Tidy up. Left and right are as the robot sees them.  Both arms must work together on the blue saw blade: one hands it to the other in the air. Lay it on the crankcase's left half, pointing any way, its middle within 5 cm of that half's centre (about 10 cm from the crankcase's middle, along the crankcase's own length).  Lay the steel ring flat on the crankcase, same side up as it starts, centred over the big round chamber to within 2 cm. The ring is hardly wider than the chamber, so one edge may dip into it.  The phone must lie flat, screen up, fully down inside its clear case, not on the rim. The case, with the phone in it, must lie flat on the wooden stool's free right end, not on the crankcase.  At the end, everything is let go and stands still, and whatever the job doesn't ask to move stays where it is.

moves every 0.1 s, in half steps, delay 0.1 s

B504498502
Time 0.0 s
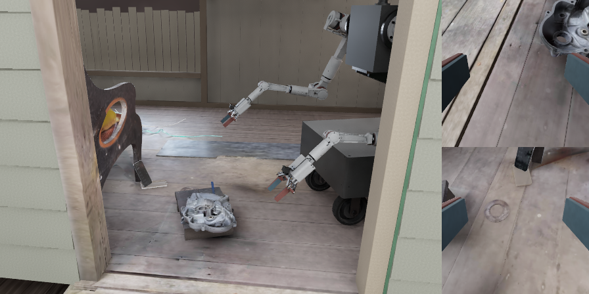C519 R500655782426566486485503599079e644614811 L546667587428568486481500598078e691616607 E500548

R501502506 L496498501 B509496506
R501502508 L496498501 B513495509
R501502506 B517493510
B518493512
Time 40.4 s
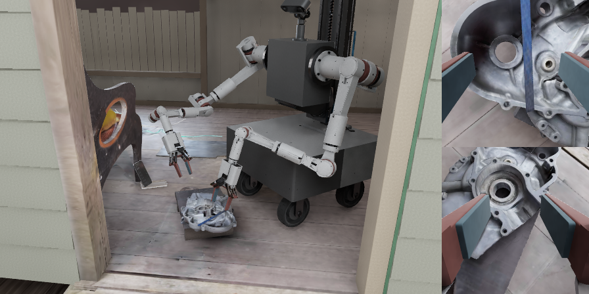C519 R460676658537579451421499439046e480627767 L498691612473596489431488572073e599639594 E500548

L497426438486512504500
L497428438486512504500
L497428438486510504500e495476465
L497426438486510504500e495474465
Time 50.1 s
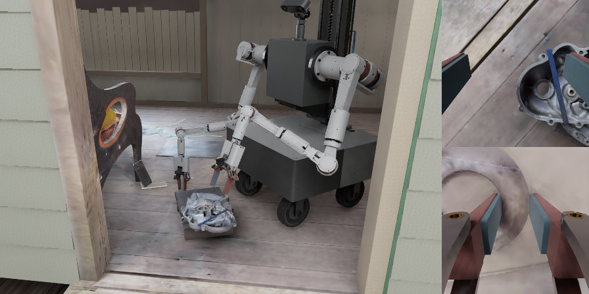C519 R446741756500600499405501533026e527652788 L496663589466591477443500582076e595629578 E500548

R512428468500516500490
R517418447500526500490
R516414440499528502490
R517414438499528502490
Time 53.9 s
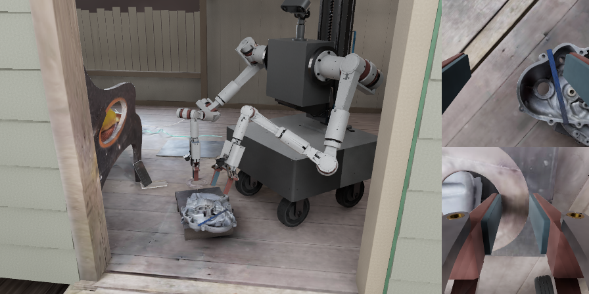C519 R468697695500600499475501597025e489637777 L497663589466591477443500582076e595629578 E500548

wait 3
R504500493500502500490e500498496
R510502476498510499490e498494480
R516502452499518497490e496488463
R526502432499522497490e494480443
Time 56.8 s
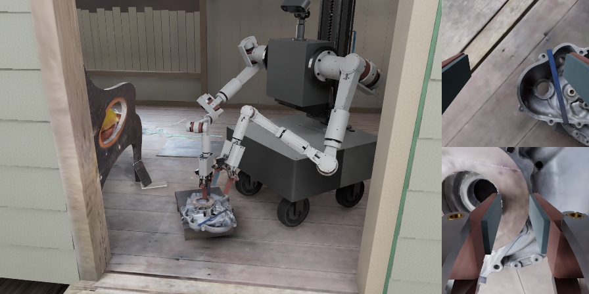C519 R484700653500600500539501592025e493623740 L497663589466591477443500582076e595629578 E500548

R503508499
R503508499
R502508501
R502506501500498500490e513508501
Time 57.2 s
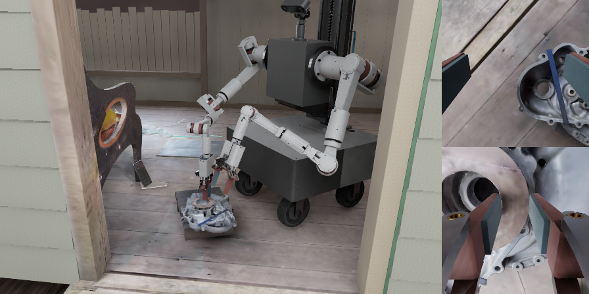C519 R484702653500600499539501592025e494623740 L497663589466591477443500582076e595629578 E500548

R503506499e514508499
R505508499
R504508500
hold
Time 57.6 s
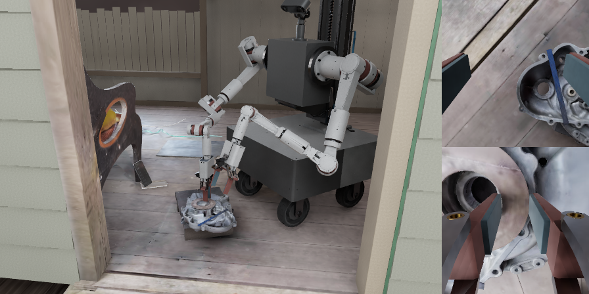C519 R484703653500600499538501592025e495625740 L497663589466591477443500582076e595629578 E500548

hold
hold
hold
R498498499500500500516
R500500500500500500515
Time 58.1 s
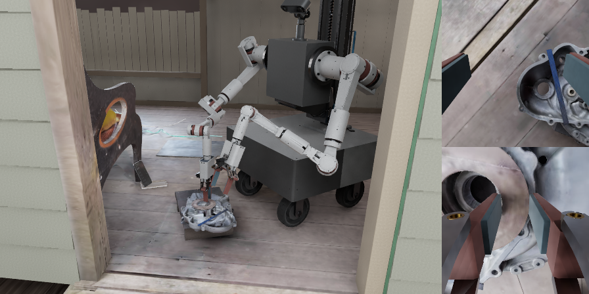C519 R485704653500600499538501592026e496625740 L497663589466591477443500582076e595629578 E500548

R500500500500500500512
hold
hold
hold
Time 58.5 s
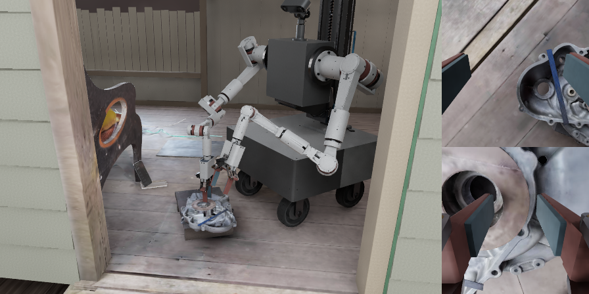C519 R485704653500600499538501592039e496625740 L497663589466591477443500582076e595629578 E500548

hold
R500476504
R498454508499498502500
R492440526496490511538
R485432547495486520538
R482430554496484523526
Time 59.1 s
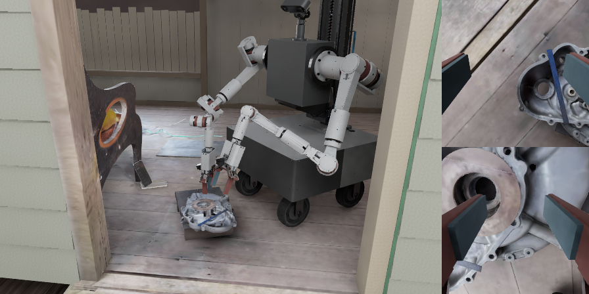C519 R484693657494600497533504594060e492626744 L497663589466591477443500582076e596629578 E500548

R483432557496484523508
R483432557493484524500e480514555
R483430557493484524500e482512554
R491462532497492512500
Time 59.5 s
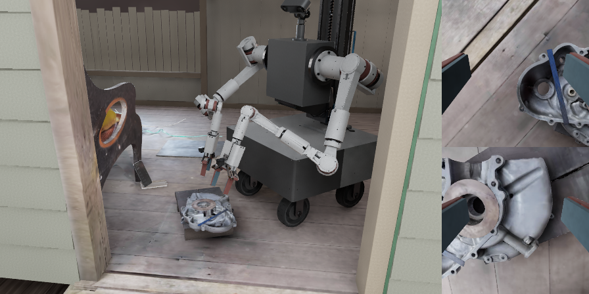C519 R481678670477597492520513597077e486628756 L497663589466591477443500582076e596629578 E500548

R496492507
hold
hold
R484508507499504502500e499504509
R440534528500512507500e500514532
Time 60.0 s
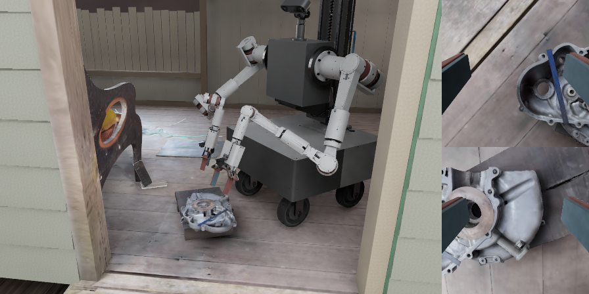C519 R479675672473596491518514597077e485629761 L497663589466591477443500582076e596629578 E500548

R387566564504522516500e501524563
R344592609507530525500e503532590
R316604657512532530500e509534612
R307604704520530537500e515532625
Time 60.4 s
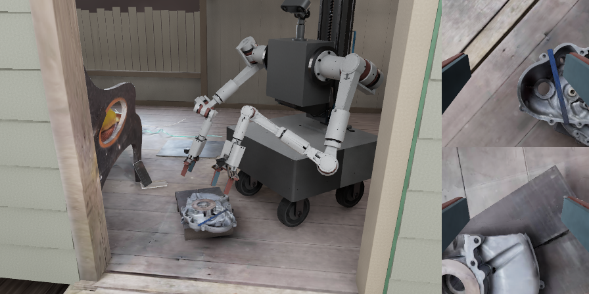C519 R451690688458591499532516594077e486634774 L497663589466591477443500582076e596629578 E500548

R315592737526526538500e521524630
R335572758533520538500e525516628
R362544753534512536500e524506621
R396524722532504528500e524500606
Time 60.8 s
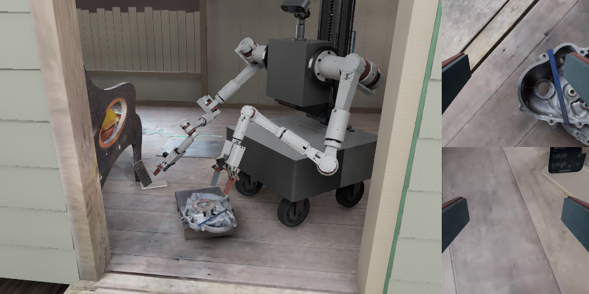C519 R412708738434571525544509590077e490639800 L497663589466591477443500582076e596629578 E500548

R430510672527502521500e521496579
R462504605516502512500e512496546
R488500537505500503500e504498516
R499500506
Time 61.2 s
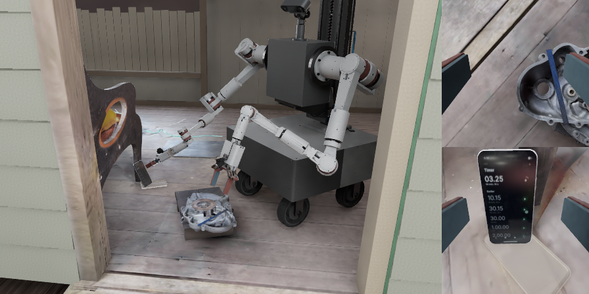C519 R398710771426557537545500589077e493639816 L496663589466591477443500582076e595629579 E500548

hold
hold
hold
R495508501
R487520502
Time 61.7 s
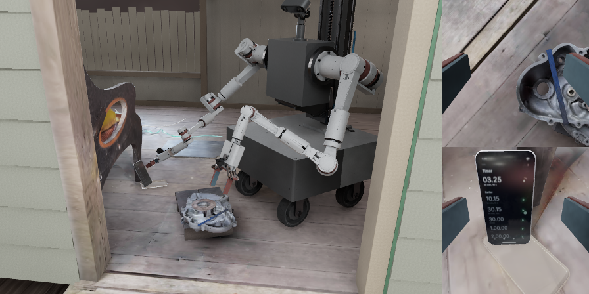C519 R398710771426557537545500590077e494639816 L496663589466591477443500582076e595629579 E500548

R485524503
R487522502499500497500
R487520502
R487518502
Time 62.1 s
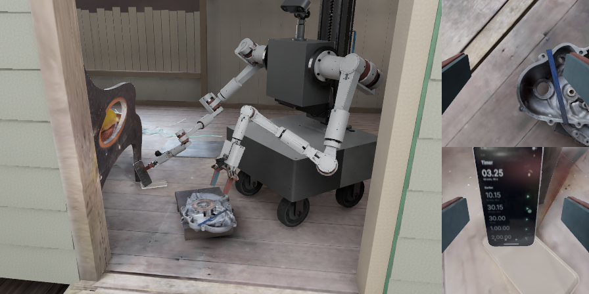C519 R395715771427557536544500590077e493639814 L496663589466591477443500582076e595629579 E500548

R490518501
R493512500
R494508503
R491510504501498498500
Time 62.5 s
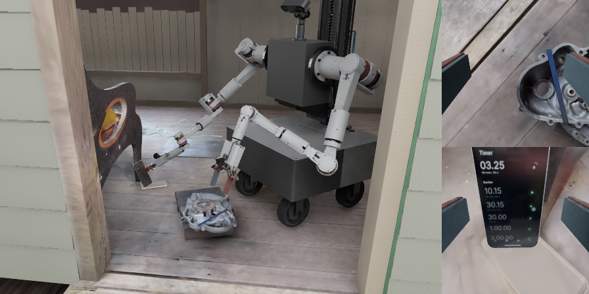C519 R393719771427558536544500590077e493639812 L496663589466591477443500582076e595629579 E500548

R491510504
R491508504
R492508502
R493508500
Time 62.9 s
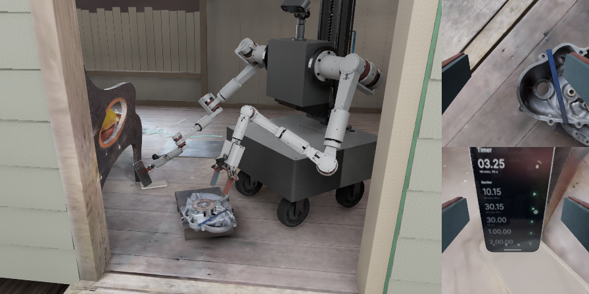C519 R391721772427558536544499590077e492639811 L496663589466591477443500582076e595629579 E500548

R494506503
R495506501
R495506501
R495506501
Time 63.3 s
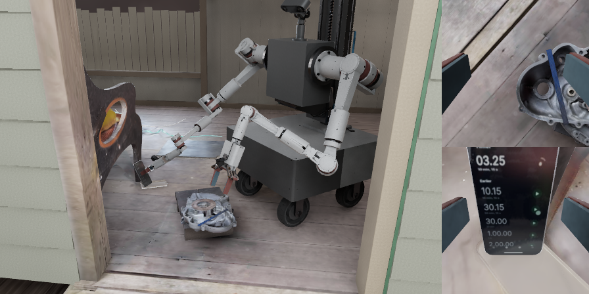C519 R389722773427558536544499590077e492639810 L496663589466591477443500582076e595629579 E500548

R495504501
R495504501
R495506501498500499500
R496506502
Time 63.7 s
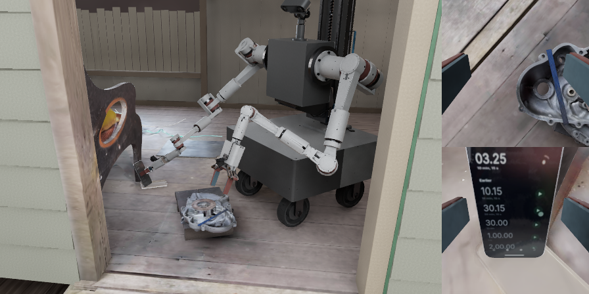C519 R388723773427558536543499590077e491639809 L496663589466591477443500582076e595629579 E500548

R495504504
R495506501
R495506501
R497502501
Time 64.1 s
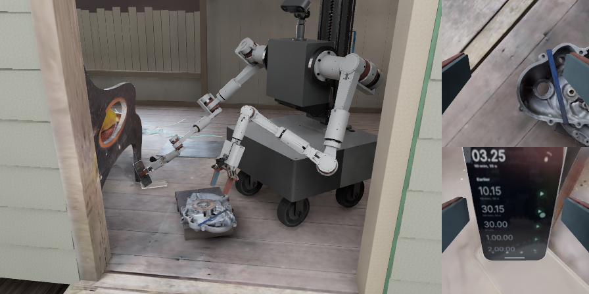C519 R387725773427558536543499590077e491639809 L496663589466591477443500582076e595629579 E500548

hold
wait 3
R497502501
R495504501499500497500
R496504502
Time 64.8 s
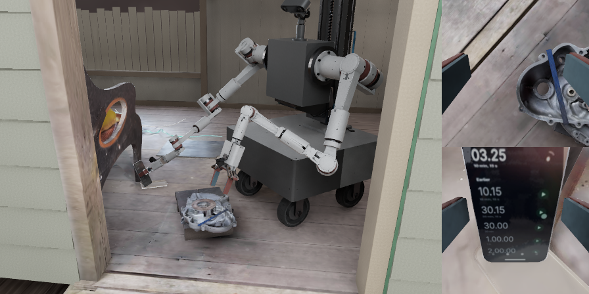C519 R386725773427559535543499590077e491639809 L496663589466591477443500582076e595629579 E500548

R495504504
R494504503
R495502501
R496502502
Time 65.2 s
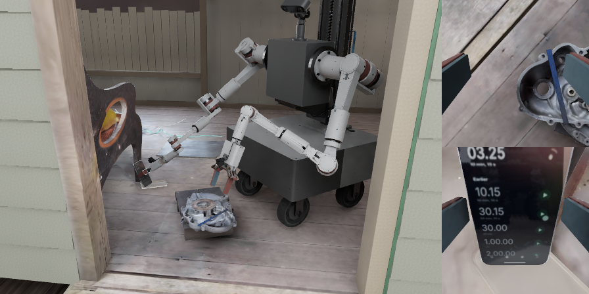C519 R385726774428559535543499590077e490639808 L496663589466591477443500582076e595629579 E500548

R495504504
R495504501
R495502501
R494502503
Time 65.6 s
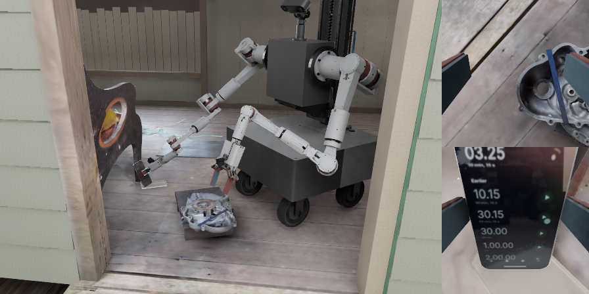C519 R384727775428559535543499590077e490639807 L496663589466591477443500582076e595629579 E500548

R496502502
hold
hold
hold
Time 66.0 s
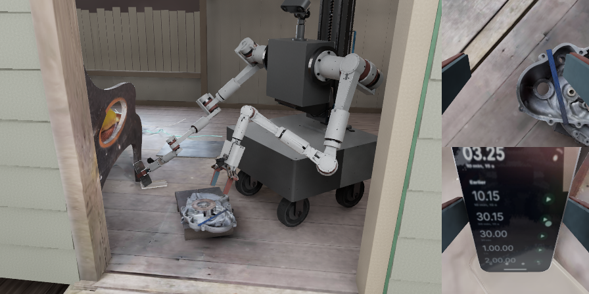C519 R384727775428559535543499590077e490639807 L496663589466591477443500582076e595629579 E500548

hold
R500500500498500499481
R499500502498500499481
R499500502500502500487
R501500498500500500486
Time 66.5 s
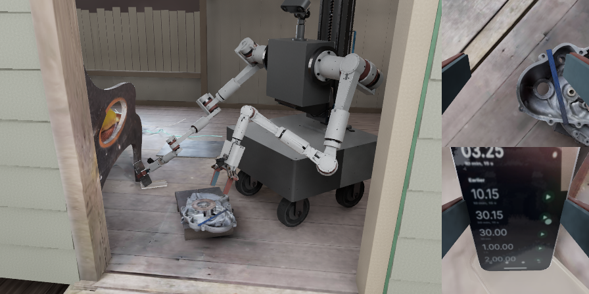C519 R384728775428560535544499590072e490639807 L496663589466591477443500582076e595629579 E500548

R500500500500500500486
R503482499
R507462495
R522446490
